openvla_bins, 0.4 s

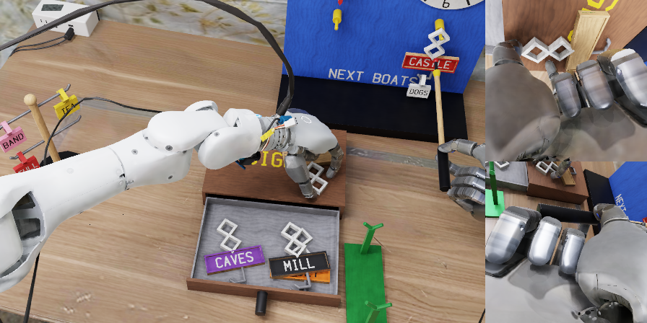R 326 -16 917, -76 -44 48, -7 -67 -74, 12, tips -39 -149 230, -39 -171 232, -15 -140 134, 6 -140 130, 26 -146 123. L 136 39 1005, 14 68 72, 61 -64 48, 40, tips -44 146 226, -45 199 227, -16 156 126, 5 157 121, 24 162 112. Camera 883, 0 -60 -80

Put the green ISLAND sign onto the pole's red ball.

128 128 128 128 128 128 0 128 128 128 128 128 128 128 128 128 128 128 128 128 128 128 128 129 129 128 128 128 48 131 134 126 131 121 127 128 128 128 128 128 128 128 128 128
